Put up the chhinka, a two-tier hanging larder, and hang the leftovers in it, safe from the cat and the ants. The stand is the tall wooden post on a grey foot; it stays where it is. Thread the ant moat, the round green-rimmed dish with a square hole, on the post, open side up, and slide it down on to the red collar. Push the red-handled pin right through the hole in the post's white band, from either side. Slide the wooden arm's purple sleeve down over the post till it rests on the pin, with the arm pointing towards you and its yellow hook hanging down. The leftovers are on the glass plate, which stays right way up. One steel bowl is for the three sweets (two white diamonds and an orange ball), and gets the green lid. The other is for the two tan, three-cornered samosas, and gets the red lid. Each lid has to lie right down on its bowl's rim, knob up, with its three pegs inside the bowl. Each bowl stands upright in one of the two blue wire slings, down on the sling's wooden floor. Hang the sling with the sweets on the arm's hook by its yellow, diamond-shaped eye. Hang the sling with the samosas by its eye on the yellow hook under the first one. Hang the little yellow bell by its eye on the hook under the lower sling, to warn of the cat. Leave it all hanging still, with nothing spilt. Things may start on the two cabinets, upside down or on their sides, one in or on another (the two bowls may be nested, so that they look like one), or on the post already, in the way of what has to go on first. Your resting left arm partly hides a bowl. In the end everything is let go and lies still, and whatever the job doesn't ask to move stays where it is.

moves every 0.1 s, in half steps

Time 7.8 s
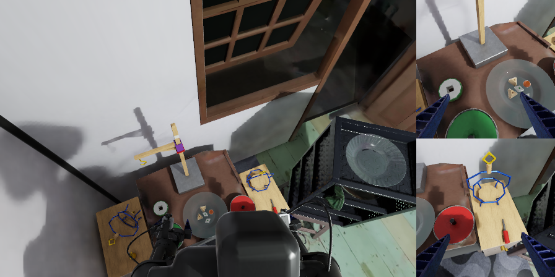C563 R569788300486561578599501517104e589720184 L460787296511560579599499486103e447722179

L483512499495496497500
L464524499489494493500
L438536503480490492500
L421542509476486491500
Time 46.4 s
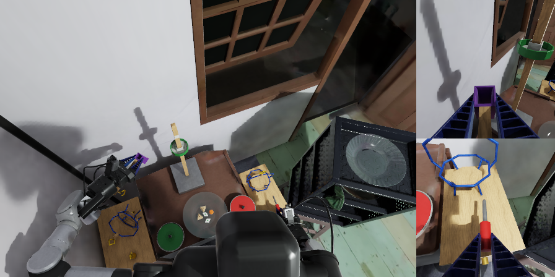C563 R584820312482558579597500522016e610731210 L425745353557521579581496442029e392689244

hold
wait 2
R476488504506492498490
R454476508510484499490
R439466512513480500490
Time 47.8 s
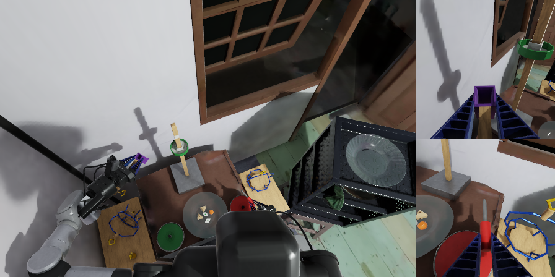C563 R546798317449537577578482560016e610733213 L425745353557521579581496442029e392689244

R408426501528472495490
R410422500527472493490
R411418497527474493490
R415416498529474491490
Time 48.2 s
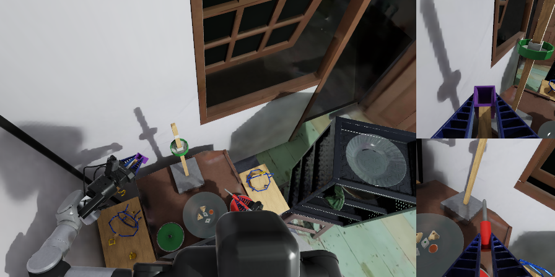C563 R526780316434524571561463570016e612734220 L425745353557521579581496442029e392689244

R420412499528476489490
R424408499530476488490
R427406503530476488490
R432406510527476487490
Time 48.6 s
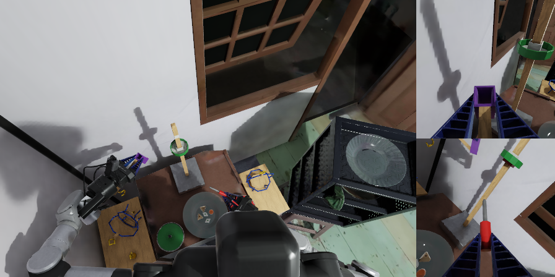C563 R511762317425517563545444569016e618732237 L425745353557521579581496442029e392689244

R439402518527476485490
R443400527529476484490e513458632
R450402541527474485490e506438635
R458404553524472484490
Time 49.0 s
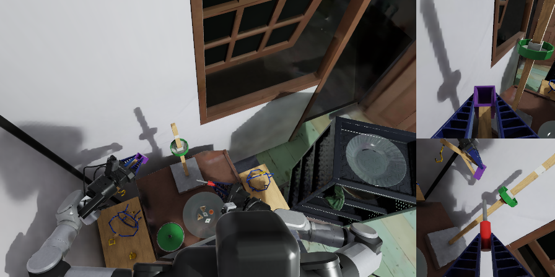C563 R500744324416516552526428565016e621721265 L425745353557521579581496442029e392689244

R468410569524472484490
R470416577522472484490
R478426589518474486490
R483430596517474488490
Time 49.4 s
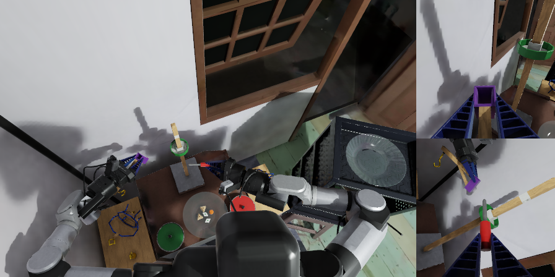C563 R494729337409519537507420559016e619700285 L425745353557521579581496442029e392689244

R489448590514480491490
R494460578510484492490
R494468567506484494490
R496476546505490496490
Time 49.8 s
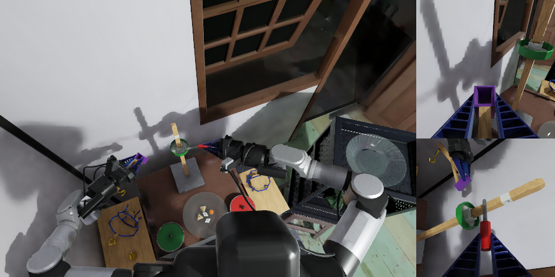C563 R492720354406522525494415553016e611685295 L425745353557521579581496442029e392689244

R498480545505490496490
R493480544503486497490
R498478553506490498490
R498484540504492499490
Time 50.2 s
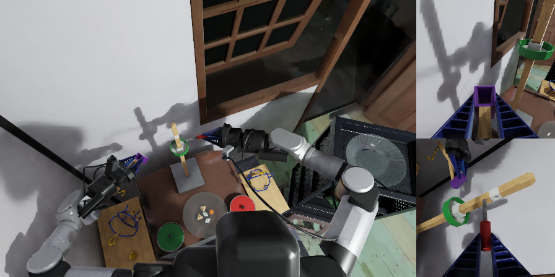C563 R491716362404523517489414550016e604682300 L425745353557521579581496442029e392689244

R498488532502494499490
R497492518
R498494513502498499490
R498492513502496499490
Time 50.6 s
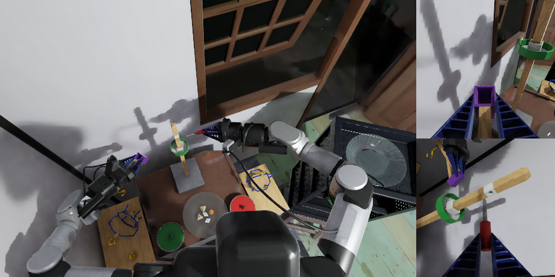C563 R491715366404523515487414549016e600682302 L425745353557521579581496442029e392689244

R499490515502496499490
R500494513
R497494511502496499490
R497496509
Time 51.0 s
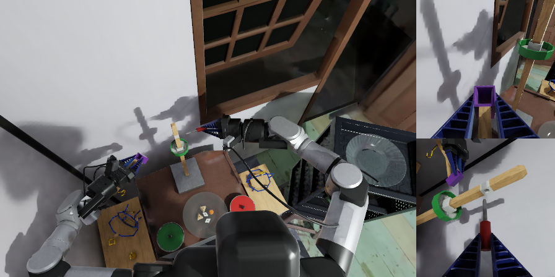C563 R491714368404523513485414548016e597682303 L425745353557521579581496442029e392689244

R499494511
R499494509499498498490
R497496505
R499496503
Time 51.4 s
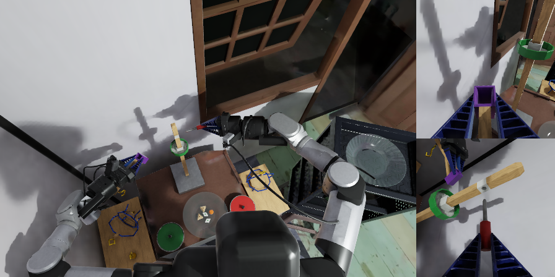C563 R491713370404524512484414548016e595681304 L425745353557521579581496442029e392689244

hold
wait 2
R488500495
R479500492
R475500489
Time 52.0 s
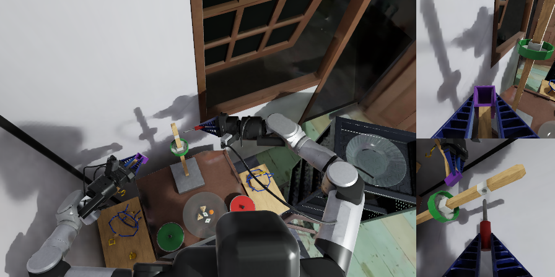C563 R488713369404524512484414548016e595681304 L425745353557521579581496442029e392689244

R478498490
R485500494
R493500498
R492500496
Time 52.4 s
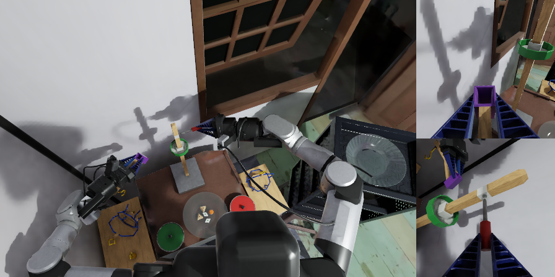C563 R486713368404524512484414548016e594681304 L425745353557521579581496442029e392689244

R485500494
R480500492
R481500494
R481498494
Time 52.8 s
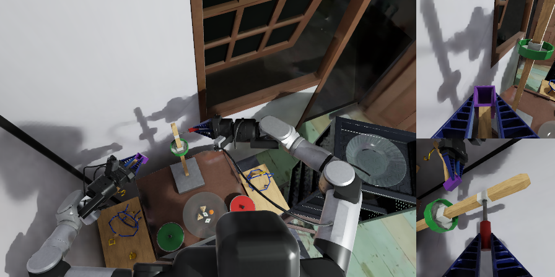C563 R483713367404524511484414548016e592681305 L425745353557521579581496442029e392689244

R480498492
R478500490
R479500492
R481500494
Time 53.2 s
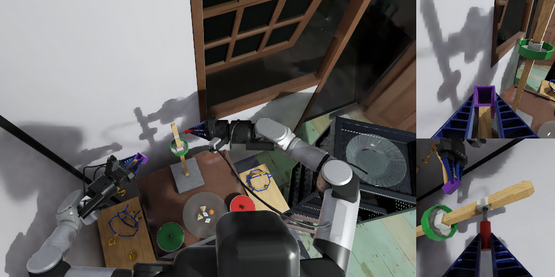C563 R479713365404524512484414548016e591681305 L425745353557521579581496442029e392689244

R488500495
R491500497
R491500497
R488500495
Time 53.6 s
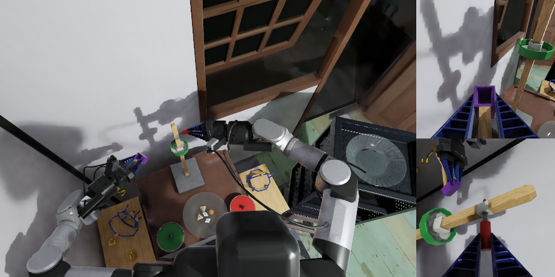C563 R477713365404524512484414548016e590681306 L425745353557521579581496442029e392689244

R488500495
R488500495
R492500496
R495500497
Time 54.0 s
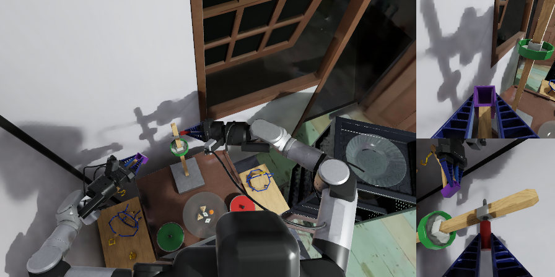C563 R475713364404524512484414548016e589681306 L425745353557521579581496442029e392689244

hold
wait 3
R500500500502500499520 L506482513501490497490
R500500500502500499520 L512466523503480495490
R516496499502500499516 L523446524501478496490
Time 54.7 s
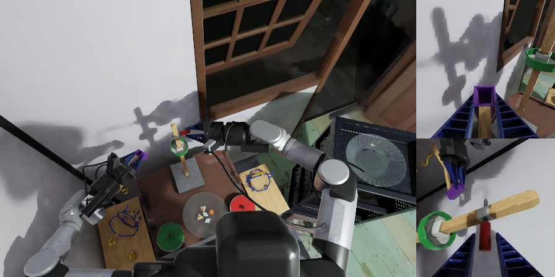C563 R475713364404524512484413547033e590681306 L426740357549519585587495451029e392688242

R531492498 L522438522496478495490
R535492497 L523440520496484495490
R538490494 L519440513492486496490
R546488493 L515432508491486497490
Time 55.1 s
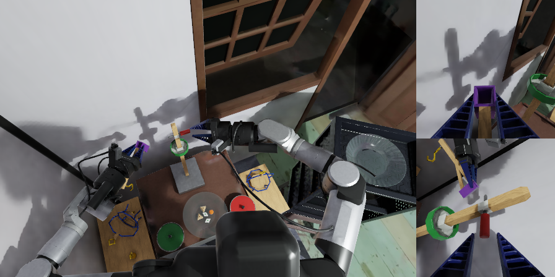C563 R482711363404524512484413547034e595679304 L429728361537522590593490464029e391684238

R549488495 L517428507491488499490
R538490494 L518428503490490501490
R532492494 L518426498488490502490
R528492495 L518428498486490502490
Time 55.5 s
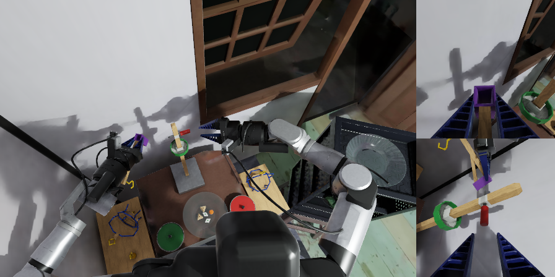C563 R490709362404525512484413547034e601677301 L431714361529531591596487474029e391678236

R516496499 L520430496487492504490
R506498500 L523430493489492506490
L523432493489490506490
L527430493492488507490
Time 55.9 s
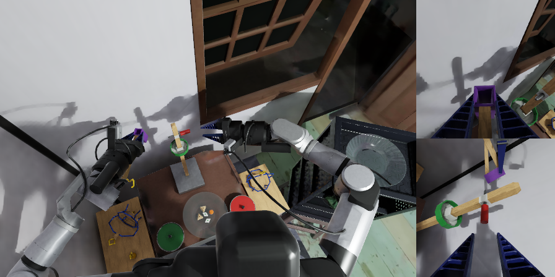C563 R491709362404525512484413547034e602677300 L434701360520541589598487484029e393670238

L534426493494488508490
L535430491494490508490
L537434492494486508490
L542436495497480509490
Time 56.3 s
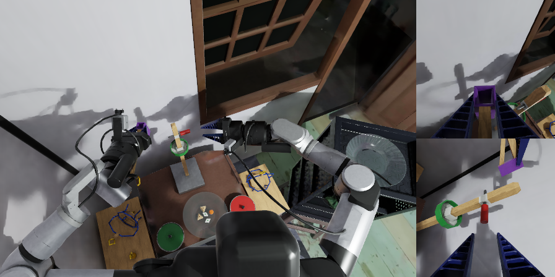C563 R491708362404524512484413547034e602677300 L441688358507546588600491496029e397657244

L544438494499482511490
L547442495503480510490
L549446497505476509490
L543458497503484510490
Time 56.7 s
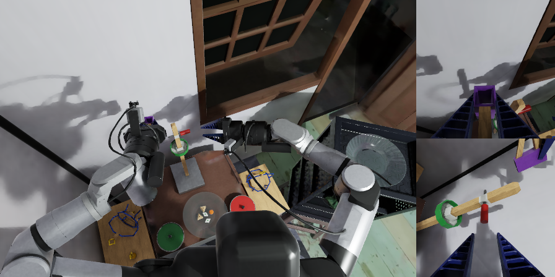C563 R492708362404524512484413547034e603677300 L450678357491546588599497512029e410638251

L544468505504482507490
L545472510506476504490
L538482507502486506490
L526494510501488502490
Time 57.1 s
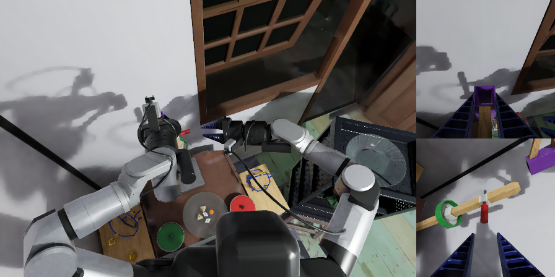C563 R492708362404524512484413547034e603677300 L458673358478543587597500524029e425627256

L525502513500488500490
L526502510501492502490e542488526
L517500507501494502490e528496520
L517500507500494500490
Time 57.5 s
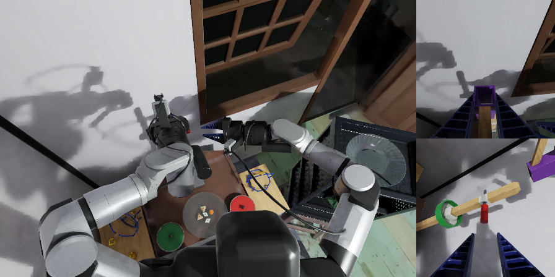C563 R492708362404524512484413547034e603677300 L462674360473543586596500530029e433624260

L515500506
L513500506500496500490
L508502506
L510500505502496499490
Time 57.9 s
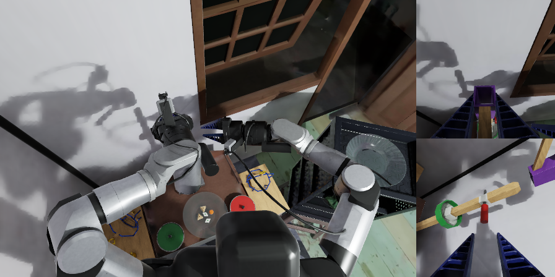C563 R492708362404524512484413547034e603677300 L465674361470543585594500533029e437623262

L509500503
L509500503501496502490
L505500503
L504500501
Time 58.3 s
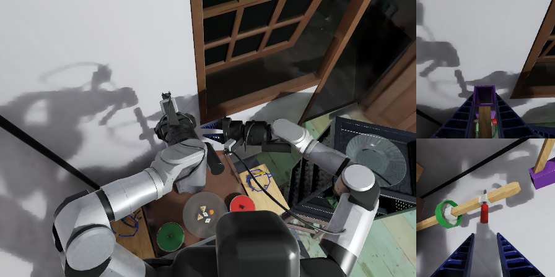C563 R492708362404524512484413547034e603677300 L466674362468543585594500535029e440623263

hold
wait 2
L499508503
L497516505
L497522503
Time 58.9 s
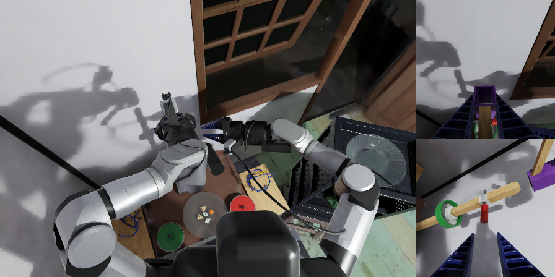C563 R492708362404524512484413547034e603677300 L466676362468542585594500535029e441623264

L496524501
L498516501
L500506500
L500510500
